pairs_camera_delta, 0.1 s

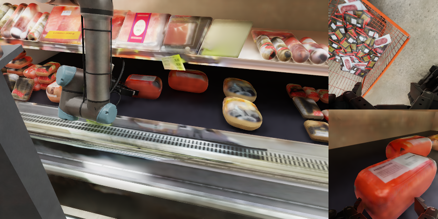R -143 -92 990, 69 9 72, 62 44 -65, 88. L -640 -87 -394, -47 78 42, 14 54 -83, 87. Camera 508, 0 -83 -55

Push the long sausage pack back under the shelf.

R: position x=+23 y=+5 z=-7 rotation rx=-0.2 ry=+0.1 rz=+0.1
